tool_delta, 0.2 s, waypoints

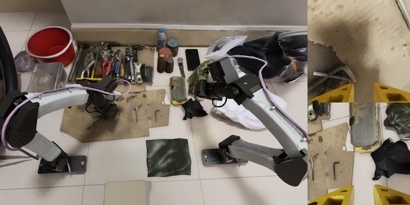R 195 640 416, -29 83 48, 94 33 0, 18. L -198 805 393, 16 98 10, 88 -10 -47, 19. Camera 863, 1 87 49, 100 -1 0

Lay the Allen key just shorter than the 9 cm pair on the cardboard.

R500500500500500500501 L466448491510499550501
